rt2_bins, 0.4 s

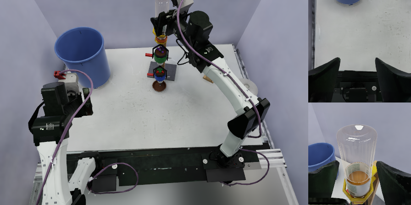R 464 -24 487, 85 51 14, 52 -86 0, 75. L 195 308 298, 76 2 -65, 2 -100 -1, 67. Camera -158 35 957, 47 -2 -88, -5 -100 0

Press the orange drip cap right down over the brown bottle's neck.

0 102 113 124 128 129 128 44 128 128 128 128 128 128 64
